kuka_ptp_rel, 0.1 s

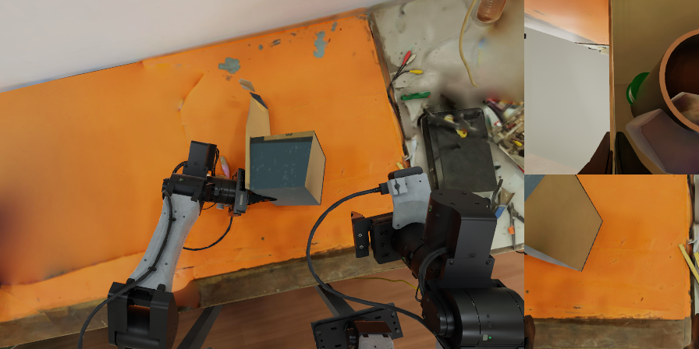R joints -13 77 98 -83 -6 -10, 277 -275 312, 47 0 -88, -2 -100 -1, 98. L joints -23 134 99 -46 73 -106, 357 -101 103, -34 -90 -29, 94 -32 -11, 3. Camera 307 -84 890, 13 -1 -99, -23 -97 -2

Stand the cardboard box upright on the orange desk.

L: PTP_REL {A1 0.06, A2 -0.39, A3 -0.73, A4 1.90, A5 0.60, A6 -1.31}
L: GRIP(0.0)
